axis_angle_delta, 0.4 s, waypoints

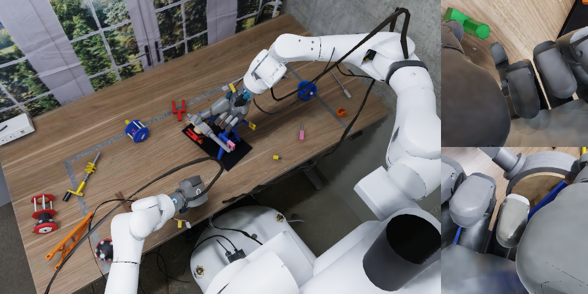R 479 32 243, -19 91 -37, -9 36 93, 77, tips -69 -111 238, -70 -206 237, -24 -130 145, -1 -129 144, 15 -132 138. L 373 166 48, 49 11 -87, 21 -98 0, 36, tips -57 146 222, -57 191 222, -26 152 124, -7 162 127, 13 158 114. Camera -15 290 1093, 42 -27 -87, -54 -84 0

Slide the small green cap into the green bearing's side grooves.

right position: 0.0 0.0 0.0; rotation: -0.25 -0.94 0.25 0.1; gripper: 3.6; thumb: 0.0 0.0 0.0; index: 0.0 0.0 0.0
left position: 0.6 0.1 -1.0; rotation: 0.23 0.46 0.86 0.7; gripper: 3.5; thumb: 0.0 0.0 0.0; index: 0.0 -0.1 0.0
